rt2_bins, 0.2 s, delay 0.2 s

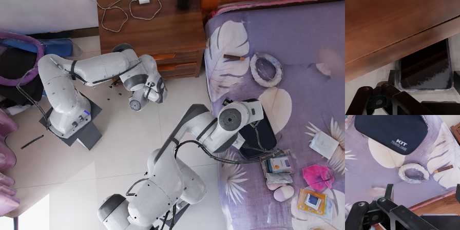R 349 -356 834, 47 1 -88, -1 100 0, 89. L 428 208 6, 59 20 -78, 31 -95 0, 84. Camera -189 -431 2303, 23 18 -96, 61 -79 0

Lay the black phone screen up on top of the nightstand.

0 128 128 128 128 128 128 0 128 128 128 128 128 128 14
